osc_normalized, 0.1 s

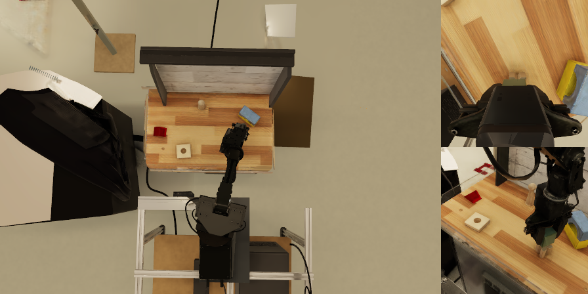R 249 -58 62, 0 0 -100, 91 -42 0, 29. Camera 98 -7 1287, 11 0 -99, 2 -100 0

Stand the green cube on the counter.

[0.003, 0.065, -0.025, -0.002, 0.010, 0.005, 0.27]
